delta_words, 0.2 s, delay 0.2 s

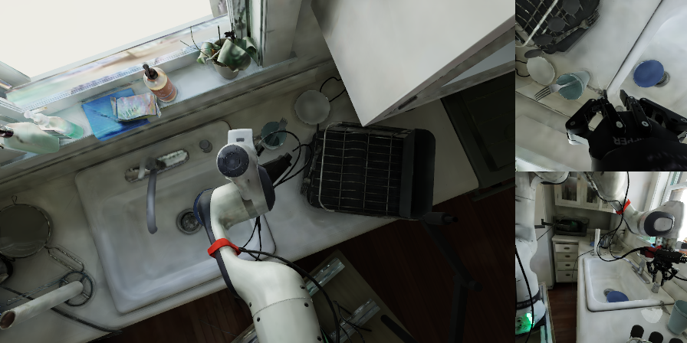R -24 956 136, 8 99 13, -65 15 -74, 36. Camera 1151, 0 99 11, 100 0 0

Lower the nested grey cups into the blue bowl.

R right 55 down 5 away 77 tipnear 1 ccw 1 close 1
